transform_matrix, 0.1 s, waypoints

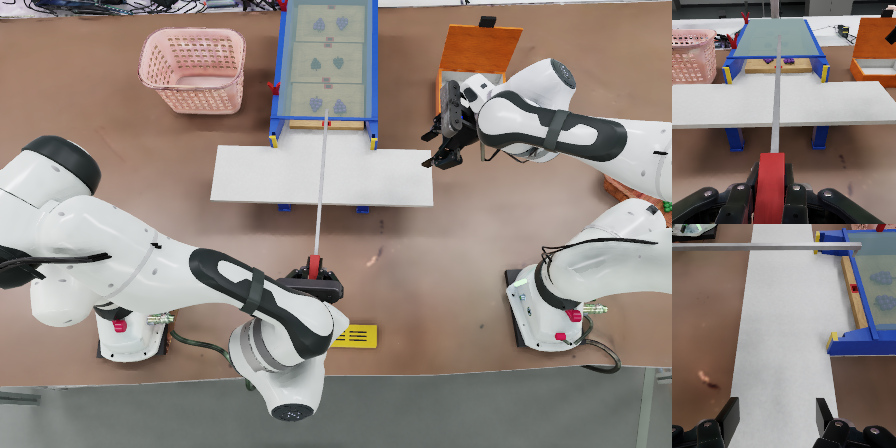R 284 -214 261, 3 57 -82, 100 -6 0, 66. L 13 49 255, 85 -7 -52, -8 -100 1, 21. Camera -304 -4 1267, 38 1 -93, -2 -100 -1
right matrix: 0.049 0.998 0.031 0.284 0.822 -0.057 0.567 -0.214 0.568 -0.002 -0.823 0.261; gripper: 0.066
left matrix: 0.517 -0.080 0.853 0.013 -0.031 -0.997 -0.074 0.049 0.856 0.012 -0.517 0.255; gripper: 0.021

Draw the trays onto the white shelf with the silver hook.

right matrix: 0.057 0.998 0.030 0.284 0.823 -0.064 0.565 -0.215 0.565 -0.008 -0.825 0.261
left matrix: 0.519 -0.058 0.853 -0.007 -0.029 -0.998 -0.050 0.039 0.854 0.001 -0.520 0.200; gripper: 0.000
